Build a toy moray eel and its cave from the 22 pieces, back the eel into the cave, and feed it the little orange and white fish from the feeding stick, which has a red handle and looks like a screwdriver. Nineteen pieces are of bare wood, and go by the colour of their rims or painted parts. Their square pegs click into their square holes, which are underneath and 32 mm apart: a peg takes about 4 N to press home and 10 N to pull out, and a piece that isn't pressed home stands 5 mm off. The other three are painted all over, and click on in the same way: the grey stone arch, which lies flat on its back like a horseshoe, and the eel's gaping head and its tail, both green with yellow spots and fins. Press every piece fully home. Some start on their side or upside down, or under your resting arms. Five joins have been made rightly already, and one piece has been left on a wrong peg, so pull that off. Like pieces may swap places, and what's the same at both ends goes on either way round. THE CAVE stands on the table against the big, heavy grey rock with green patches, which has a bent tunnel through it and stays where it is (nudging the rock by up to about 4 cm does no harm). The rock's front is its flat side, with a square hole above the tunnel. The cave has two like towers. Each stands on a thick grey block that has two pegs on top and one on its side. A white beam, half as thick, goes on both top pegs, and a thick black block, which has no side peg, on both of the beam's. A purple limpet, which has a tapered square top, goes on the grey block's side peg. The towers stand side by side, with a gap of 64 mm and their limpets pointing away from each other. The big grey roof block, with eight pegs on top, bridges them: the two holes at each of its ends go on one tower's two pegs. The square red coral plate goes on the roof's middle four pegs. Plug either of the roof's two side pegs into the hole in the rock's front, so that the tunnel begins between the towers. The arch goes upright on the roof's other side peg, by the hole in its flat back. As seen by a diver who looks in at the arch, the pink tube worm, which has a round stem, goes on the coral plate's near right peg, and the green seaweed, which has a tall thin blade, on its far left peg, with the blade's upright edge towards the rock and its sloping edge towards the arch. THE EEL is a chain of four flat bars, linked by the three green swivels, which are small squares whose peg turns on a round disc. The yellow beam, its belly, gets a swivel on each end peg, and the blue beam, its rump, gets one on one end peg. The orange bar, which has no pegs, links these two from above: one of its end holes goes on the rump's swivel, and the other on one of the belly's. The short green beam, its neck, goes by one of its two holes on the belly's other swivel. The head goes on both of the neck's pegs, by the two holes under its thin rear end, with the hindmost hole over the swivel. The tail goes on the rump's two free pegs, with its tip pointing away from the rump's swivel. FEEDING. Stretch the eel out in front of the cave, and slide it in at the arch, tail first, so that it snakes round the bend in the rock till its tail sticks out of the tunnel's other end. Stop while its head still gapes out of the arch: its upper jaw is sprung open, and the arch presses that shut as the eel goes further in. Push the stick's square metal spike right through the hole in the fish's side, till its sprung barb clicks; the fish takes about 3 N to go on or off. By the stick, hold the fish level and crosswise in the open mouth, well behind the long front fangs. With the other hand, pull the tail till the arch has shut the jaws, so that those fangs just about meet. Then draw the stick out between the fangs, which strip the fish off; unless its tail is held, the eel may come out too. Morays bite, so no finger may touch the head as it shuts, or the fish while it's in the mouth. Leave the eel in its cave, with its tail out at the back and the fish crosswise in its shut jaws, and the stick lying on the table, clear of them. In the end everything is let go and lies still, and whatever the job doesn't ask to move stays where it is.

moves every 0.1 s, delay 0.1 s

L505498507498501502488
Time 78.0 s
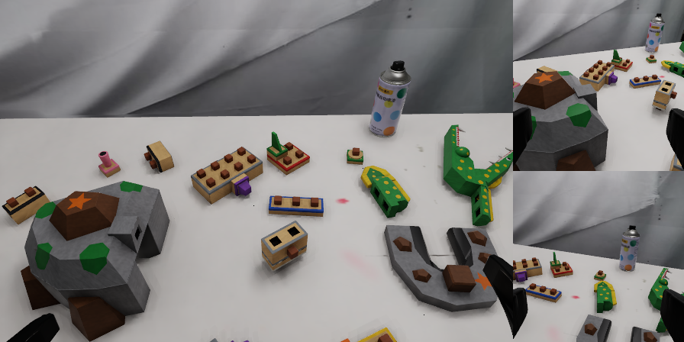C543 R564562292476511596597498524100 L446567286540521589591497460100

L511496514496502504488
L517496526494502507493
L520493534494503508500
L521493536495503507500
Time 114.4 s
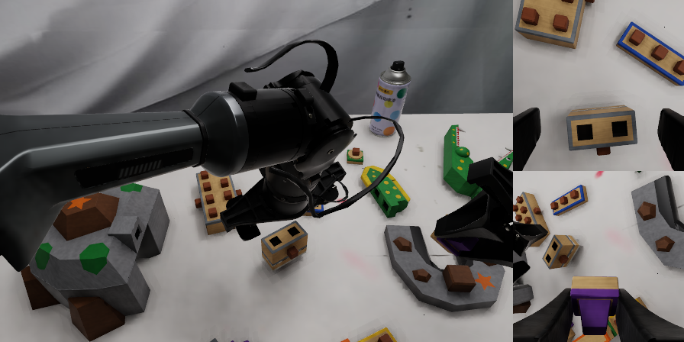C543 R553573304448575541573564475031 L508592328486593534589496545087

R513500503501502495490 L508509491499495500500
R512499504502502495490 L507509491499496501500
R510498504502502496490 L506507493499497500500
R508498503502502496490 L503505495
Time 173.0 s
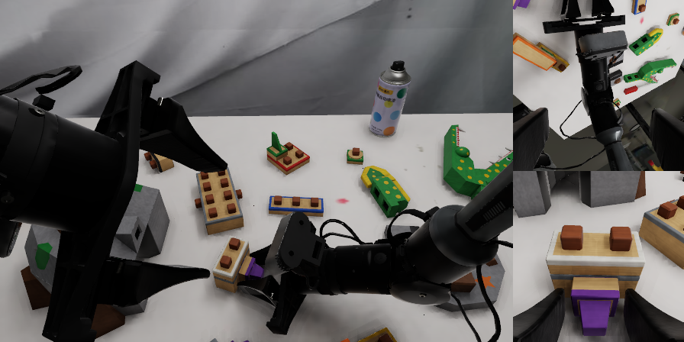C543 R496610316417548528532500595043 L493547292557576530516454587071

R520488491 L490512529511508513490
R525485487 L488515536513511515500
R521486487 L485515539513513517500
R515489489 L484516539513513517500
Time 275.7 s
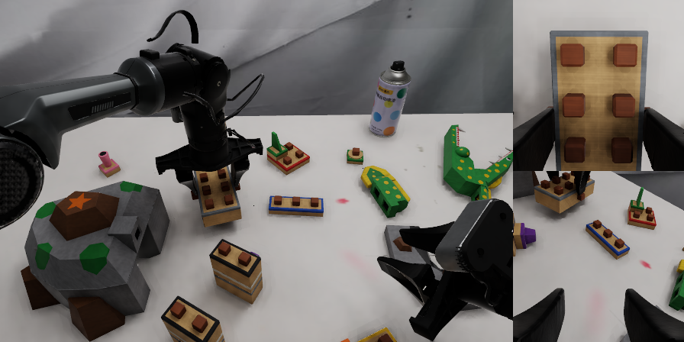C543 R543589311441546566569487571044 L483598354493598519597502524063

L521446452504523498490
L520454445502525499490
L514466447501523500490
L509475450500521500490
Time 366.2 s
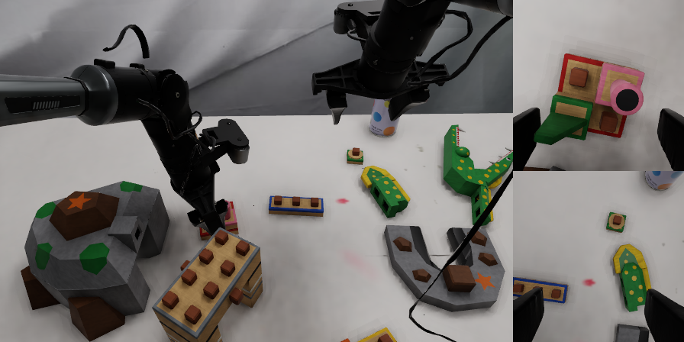C543 R539568355498593538600500504075 L481604341516598507541500409087

L501497501
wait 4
L499501500500504500500
L498500500500508500500
L498500501500513501500
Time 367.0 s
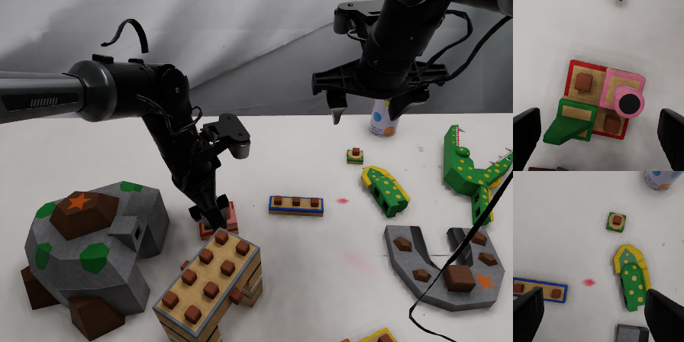C543 R539568355498593538600500504075 L481603342517598509539502408087

L498500500500516501500
L498501499500514501500
L497504499499511500500
L497505499498506500500
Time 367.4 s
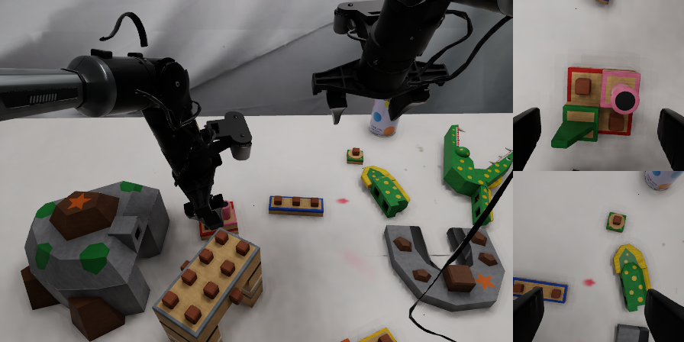C543 R539568355498593538600500504075 L482601343518598508523504403087

L497505500498503500500
L497505499
L497506499
L497506499
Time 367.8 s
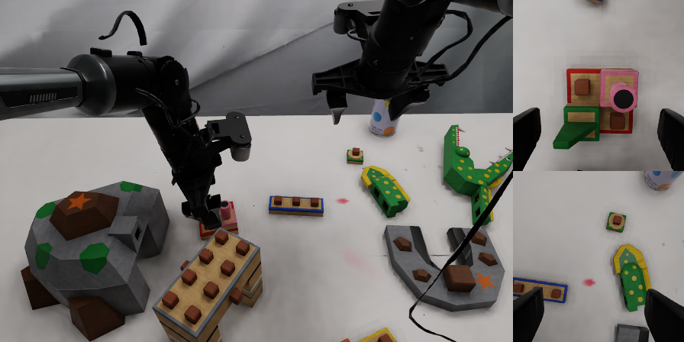C543 R539568355498593538600500504075 L482601343518598508520504402087

L498505499
L499503499
hold
hold
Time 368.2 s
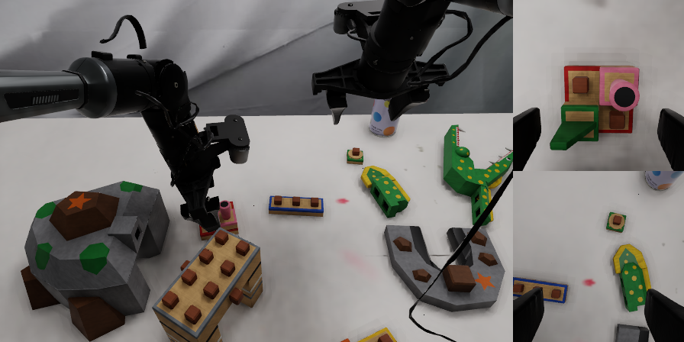C543 R539568355498593538600500504075 L481602343518598506520503402087

hold
L502507501
L504513501
L504513501
L504513501
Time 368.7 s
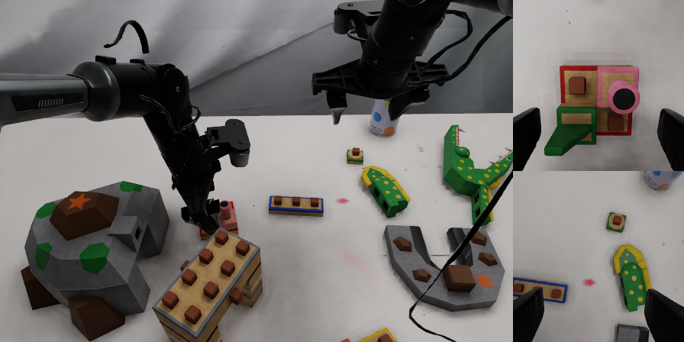C543 R539568355498593538600500504075 L481604342517598505520501402087

L505512501
L505512500
L504512499
L504512499
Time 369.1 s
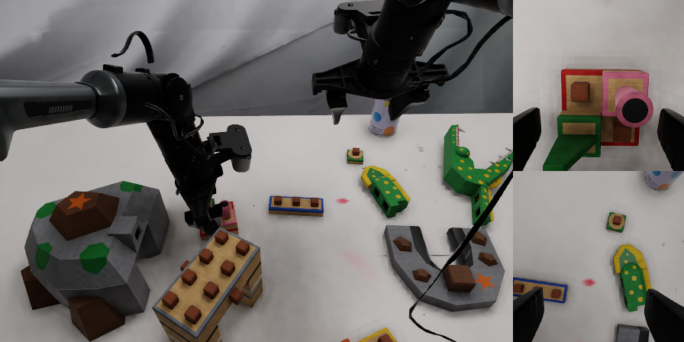C543 R539568355498593538600500504075 L481608343518598505521502402087

L504512499
L504511498
L504508498501502499491
L504506497501502499491
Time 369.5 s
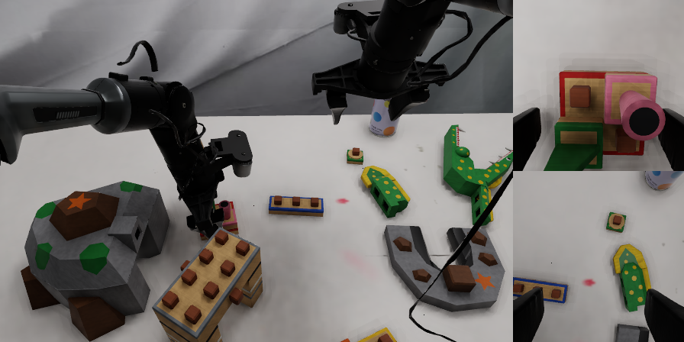C543 R539568355498593538600500504075 L481610343518598505521502402084

L504504497500501500495
L503503498
L503502498
L503501498
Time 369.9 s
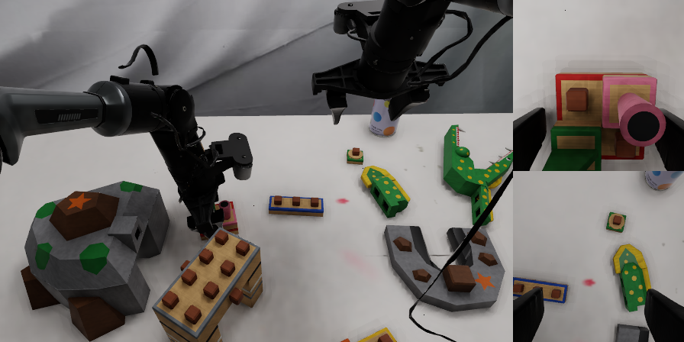C543 R539568355498593538600500504075 L482611343518598505520501402079

L503501498501501500491
L502501499501500500491
L500501500501500500495
hold
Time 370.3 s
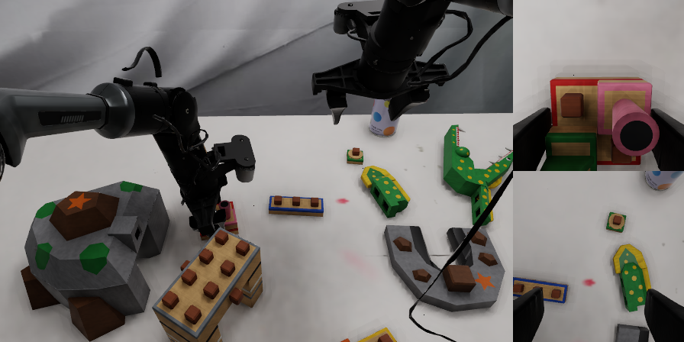C543 R539568355498593538600500504075 L483612343518598505519502402071

hold
hold
L499499501500500500482
L499498501500500500481
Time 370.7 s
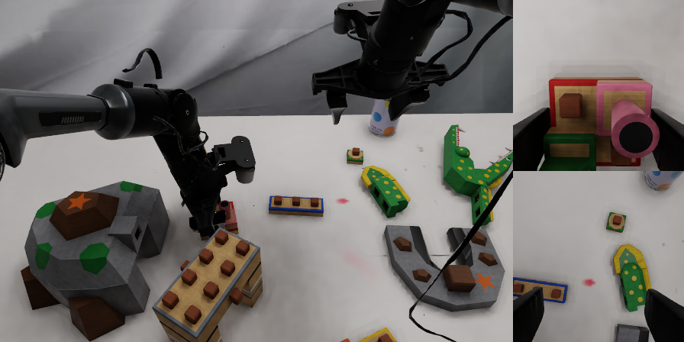C543 R539568355498593538600500504075 L482612343518598505519502402067

L500498500500500500490
L500499500500500500490
L500499500500500500490
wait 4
L500489500
L499480500
L501463496500498500490
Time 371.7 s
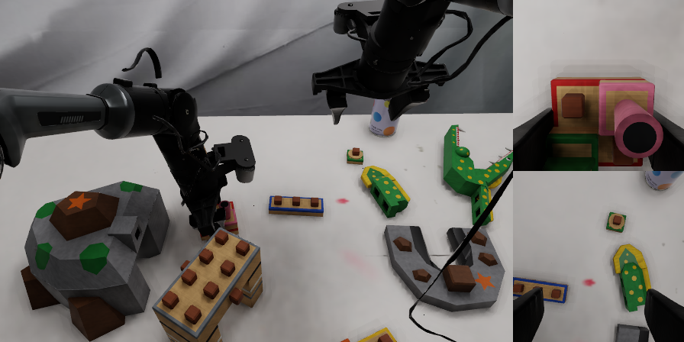C543 R539568355498593538600500504075 L483611342518598505519502402063

L503450492500497500490
L508440486502492499490
L514436481503488498490
L519437478505483496490
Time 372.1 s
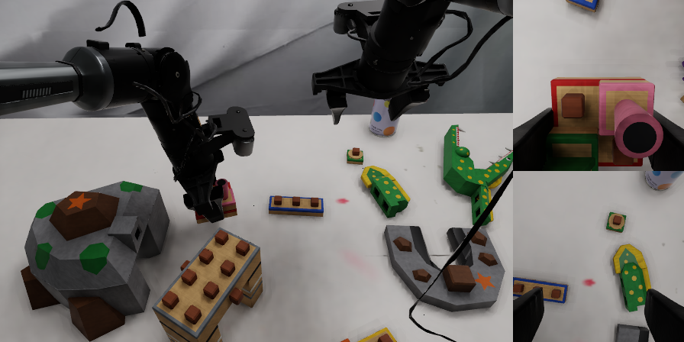C543 R539568355498593538600500504075 L484592339519598509527503404063

L521440477507481494490
L519447474506479494490
L516455471504477494490
L510469466500477495490
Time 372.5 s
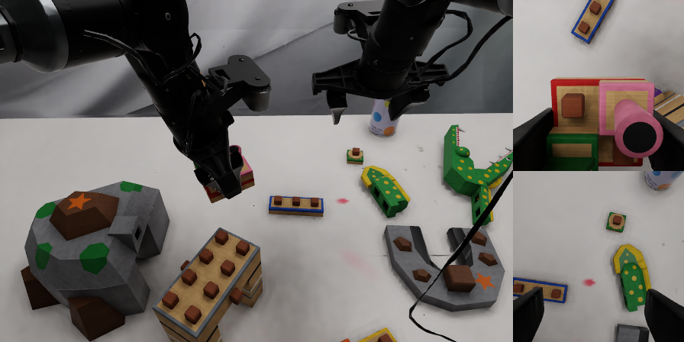C543 R539568355498593538600500504075 L491575332521596519545508411063

L505478462498477495490
L502489472497484497490
L497498471496484499490
L494504466495483501490
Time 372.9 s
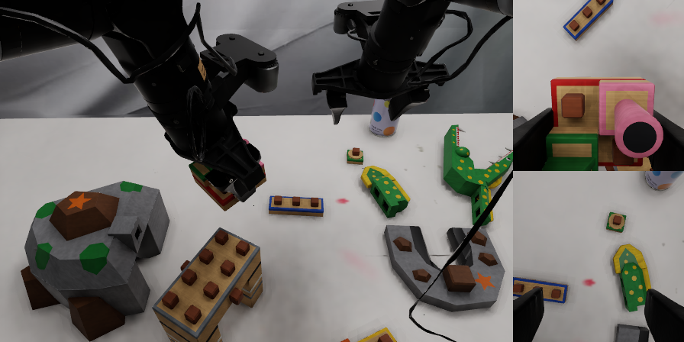C543 R539568355498593538600500504075 L494566322521595523565504424063

L494505471495485501490
L491509471495486502490
L488513471495487503490
L487516471494488504490
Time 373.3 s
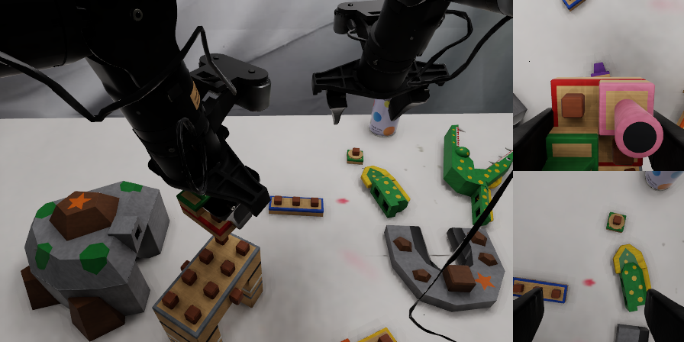C543 R539568355498593538600500504075 L491569310514597520578502437063

L492511480496492503490
L494512487498494502490
L495514491499495502490
L496516492499496501490
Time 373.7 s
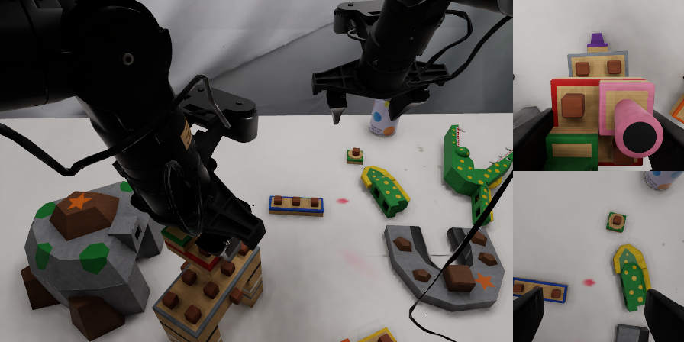C543 R539568355498593538600500504075 L488572304510598517583502444063

L499514495500497500490
L500511496501497500490
L501508498
L501507500
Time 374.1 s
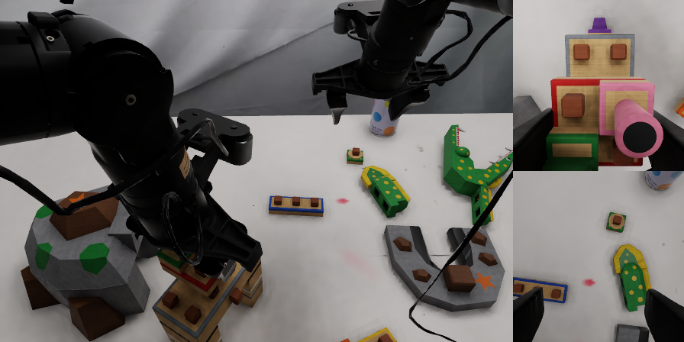C543 R539568355498593538600500504075 L487576301508598516585502448063

L501508501
L502509502
L502509502
L502507502
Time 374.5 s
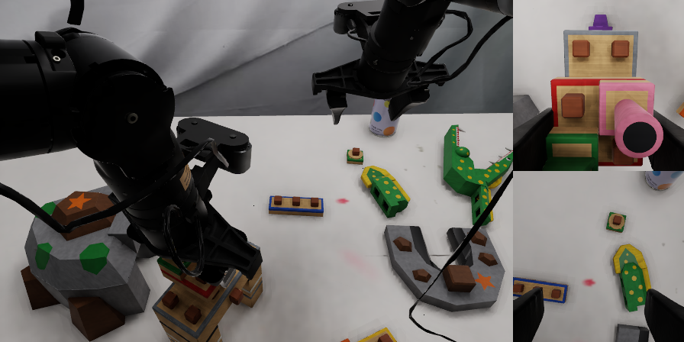C543 R539568355498593538600500504075 L486579301508598517586502448063

L502505502
L502503501
L502503501
L502503501
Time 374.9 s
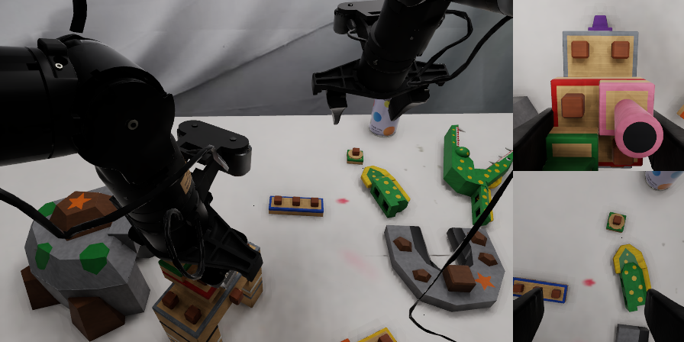C543 R539568355498593538600500504075 L487579301508598517586502448063

L501503502
L501503501
L500503501
L500502500
hold
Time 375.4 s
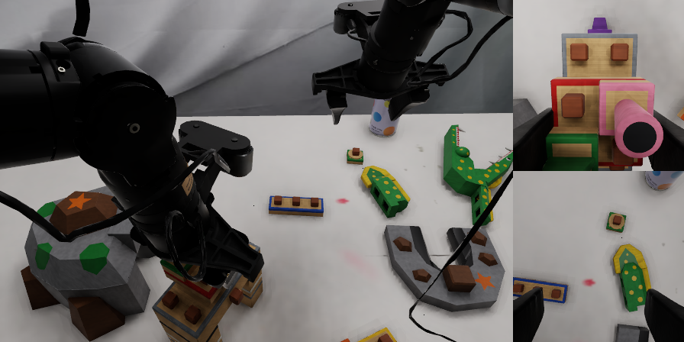C543 R539568355498593538600500504075 L487580301508598518585502448063

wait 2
L500502501
L501504501
L501504501
L500503500
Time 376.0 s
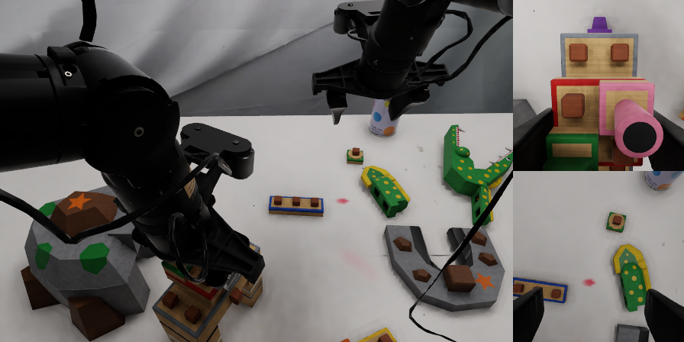C543 R539568355498593538600500504075 L487581302508598518585503448063

hold
L500501500
L500501500
L500502500
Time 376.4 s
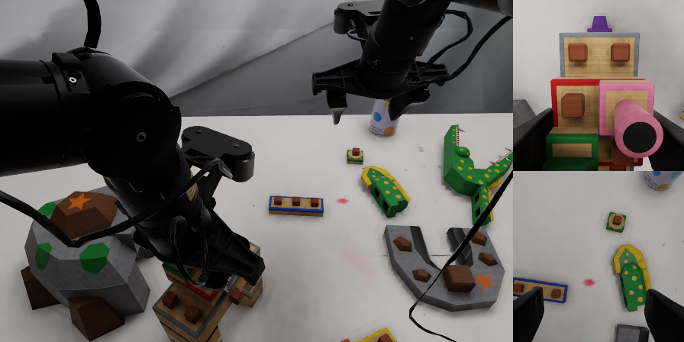C543 R539568355498593538600500504075 L487581302508598518585503448063

L500502500
L500503500
L499503500
L499504499
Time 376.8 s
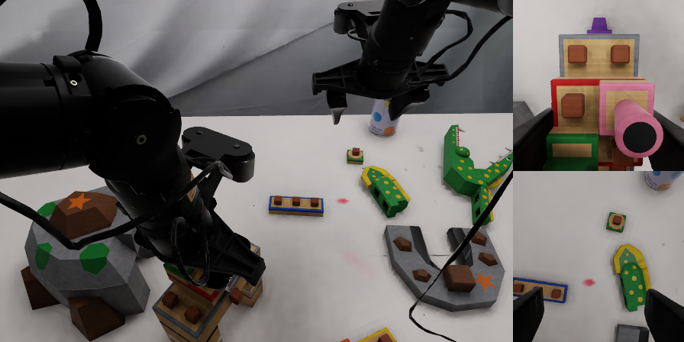C543 R539568355498593538600500504075 L487582302508598518585502448063

L499504500
L498505500499500500490
L498503500
L499502500
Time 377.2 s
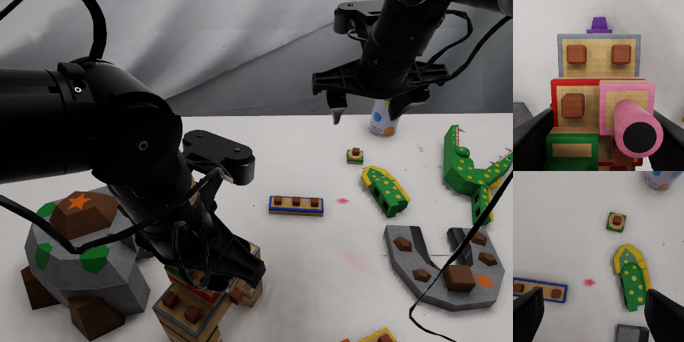C543 R539568355498593538600500504075 L487583302508598518585502448063

L499502499
L499502499
L499502500
L499502500
L499502500
L499502500
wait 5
L496508497497500502490
L494515494495500504490
L489527489492500508490
